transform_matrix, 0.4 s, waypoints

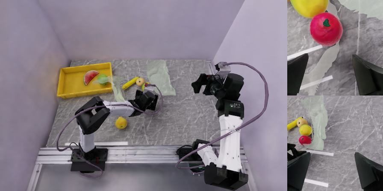R 287 -296 314, 90 23 -37, 18 -97 -17, 84. L 329 -26 54, 76 -25 -60, -31 -95 1, 85. Camera -177 8 952, 52 -1 -85, -1 -100 1
right matrix: 0.398 0.177 0.900 0.287 -0.084 -0.970 0.229 -0.296 0.913 -0.167 -0.371 0.314; gripper: 0.084
left matrix: 0.570 -0.310 0.761 0.329 -0.180 -0.951 -0.253 -0.026 0.802 0.007 -0.598 0.054; gripper: 0.085

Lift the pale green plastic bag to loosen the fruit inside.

right gripper: 0.085
left matrix: 0.536 -0.288 0.793 0.326 -0.154 -0.958 -0.243 -0.021 0.830 0.008 -0.558 0.066
